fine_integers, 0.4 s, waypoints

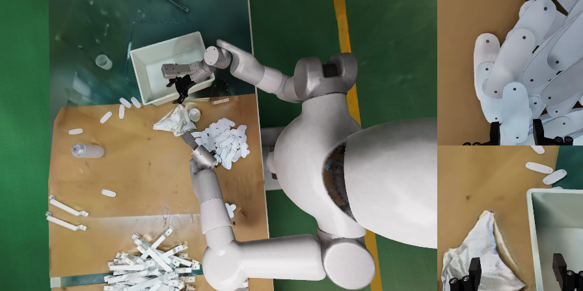R 460 -320 204, 77 22 -60, 28 -96 1, 71. L 338 -35 42, 0 0 -100, -76 -65 0, 33. Camera 287 -31 994, 0 -7 -100, -100 7 0
45997,-31968,20379,-26775,-3951,-13453,7060,33843,-3486,4167,-28555,13069,-15,3337

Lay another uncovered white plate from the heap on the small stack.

45996,-31968,20379,-26775,-3951,-13453,7060,33732,-3531,2703,-28569,13061,15,3262
